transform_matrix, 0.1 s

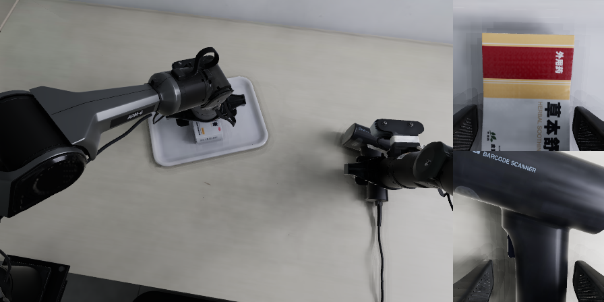R 342 -302 24, 32 3 -95, 10 -99 0, 66. L 412 76 30, 29 15 -95, 40 -92 -3, 77. Camera 76 -38 615, 40 7 -91, 18 -98 0
right matrix: 0.942 0.102 0.320 0.342 0.098 -0.995 0.029 -0.302 0.321 0.004 -0.947 0.024; gripper: 0.066
left matrix: 0.872 0.395 0.287 0.412 0.366 -0.918 0.152 0.076 0.324 -0.028 -0.946 0.030; gripper: 0.077

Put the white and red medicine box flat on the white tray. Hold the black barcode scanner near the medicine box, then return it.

right matrix: 0.943 0.104 0.317 0.329 0.100 -0.995 0.028 -0.303 0.318 0.005 -0.948 0.061; gripper: 0.067
left matrix: 0.872 0.396 0.287 0.408 0.366 -0.918 0.152 0.074 0.324 -0.028 -0.946 0.065; gripper: 0.078
